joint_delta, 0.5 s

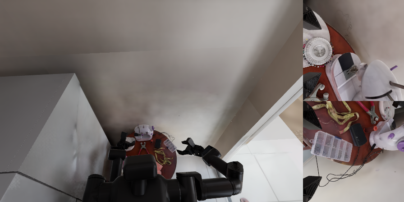R joints -23 -79 62 -94 -52 -5 23, 417 -318 82, 48 57 -67, 77 -64 0, 89. L joints -3 0 -8 -116 -24 68 -30, 499 148 80, 63 -23 -74, -34 -94 0, 83. Camera -113 -70 1346, 66 -1 -75, -3 -100 -2

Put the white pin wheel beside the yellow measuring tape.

L410547458613580528533501
